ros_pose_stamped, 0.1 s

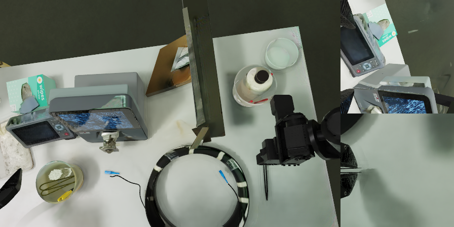R 251 -236 23, -24 0 -97, 0 -100 0, 8. L 263 454 209, 76 -29 -59, -36 -93 0, 92. Camera 284 -1 840, 14 7 -99, 0 -100 -7
right_pose: {position: {x: 0.2508, y: -0.2364, z: 0.0234}, orientation: {x: -0.992, y: 0.001, z: 0.123, w: 0.002}}
right_gripper: {position: 0.0082}
left_pose: {position: {x: 0.2632, y: 0.4544, z: 0.2086}, orientation: {x: 0.876, y: -0.160, z: 0.447, w: 0.084}}
left_gripper: {position: 0.0924}

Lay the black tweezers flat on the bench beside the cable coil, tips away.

right_pose: {position: {x: 0.2494, y: -0.2367, z: 0.0171}, orientation: {x: -0.992, y: 0.000, z: 0.124, w: 0.000}}
right_gripper: {position: 0.0000}
